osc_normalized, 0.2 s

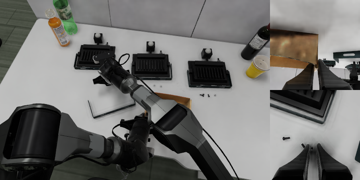R 392 147 14, 36 18 -91, 46 -89 0, 12. L 240 -20 50, 73 -4 -68, -2 100 -8, 6. Camera 13 -28 705, 45 9 -89, 19 -98 0

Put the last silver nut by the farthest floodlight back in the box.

[0.000, 0.000, 0.000, 0.000, 0.000, 0.000, 0.77, 0.000, 0.000, 0.000, 0.000, 0.000, 0.000, 0.93]
